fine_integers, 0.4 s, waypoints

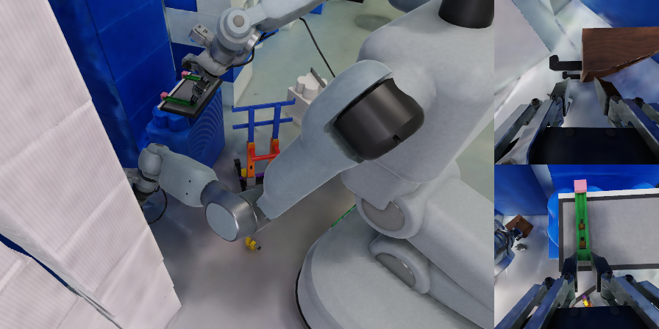R 564 160 400, 44 23 -87, 47 -88 0, 18. L 538 495 81, 19 46 -87, 93 -38 0, 33. Camera -143 566 1000, 50 -44 -75, -66 -75 0
56394,16019,40040,-28328,-7134,-7590,1793,53848,49543,8073,-23122,-15569,-6146,3346

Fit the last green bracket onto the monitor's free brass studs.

56478,16121,39875,-28304,-7121,-7632,0,53852,49518,8064,-23122,-15552,-6151,3430
